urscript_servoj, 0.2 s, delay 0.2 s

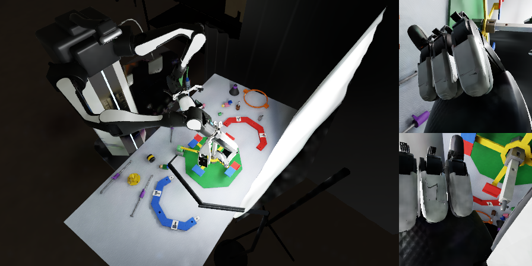R joints 6 -113 118 -11 -51 -97, 593 23 210, -16 -33 -93, -65 -67 35, 95, tips 35 127 69, 35 6 77, 23 74 8, 39 72 -5, 53 72 -17. L joints 85 -58 33 -29 -80 142, 277 283 33, 21 17 -96, 82 -57 7, 56, tips 28 -113 74, 30 -32 77, 20 -74 9, 32 -73 -5, 47 -73 -20. Camera 792 -290 1024, -36 40 -84, 74 67 0
servoj([0.1051, -1.9668, 2.0645, -0.1968, -0.8936, -1.6849]) # right
rq_move(0) # right
set_thumb([0.035, 0.127, 0.069]) # right
set_index([0.035, 0.006, 0.077]) # right
set_middle([0.023, 0.074, 0.008]) # right
set_ring([0.039, 0.072, -0.005]) # right
set_little([0.053, 0.072, -0.017]) # right
servoj([1.4919, -1.0193, 0.5745, -0.5019, -1.3922, 2.4864]) # left
rq_move(105) # left
set_thumb([0.028, -0.113, 0.074]) # left
set_index([0.030, -0.032, 0.077]) # left
set_middle([0.020, -0.074, 0.009]) # left
set_ring([0.032, -0.073, -0.005]) # left
set_little([0.047, -0.073, -0.020]) # left

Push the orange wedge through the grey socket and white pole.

servoj([1.4817, -0.8457, 0.6100, -0.3930, -1.2181, 2.1135]) # left
rq_move(123) # left
set_thumb([0.028, -0.111, 0.074]) # left
